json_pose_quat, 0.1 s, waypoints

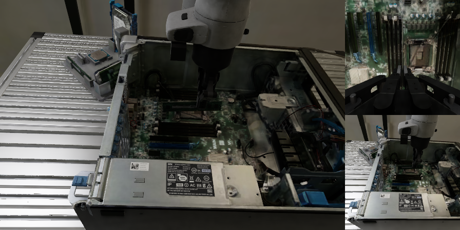R 334 159 108, -1 1 -100, -89 -45 1, 3. Camera 722 256 465, -64 -27 -72, -46 88 8
{"arm": {"position": [0.334, 0.159, 0.108], "rotation": [0.001, -0.852, 0.524, 0.009], "gripper": 0.003}}

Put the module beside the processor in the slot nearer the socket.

{"arm": {"position": [0.346, 0.162, 0.088], "rotation": [0.001, -0.851, 0.525, 0.000], "gripper": 0.000}}
